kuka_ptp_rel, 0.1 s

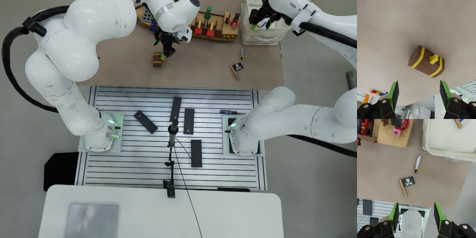R joints 50 -38 -35 -131 -21 96 16, 387 -380 253, 0 0 -100, 18 -98 0, 62. L joints -54 11 6 -112 13 99 2, 360 83 86, -7 44 -89, -84 -51 -19, 72. Camera -240 -26 1003, 25 0 -97, 3 -100 1

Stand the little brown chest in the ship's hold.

R: GRIP(62.5)
L: PTP_REL {A1 0.70, A2 -2.25, A3 1.08, A4 -2.38, A5 -1.90, A6 2.55, A7 -4.72}
L: GRIP(72.0)
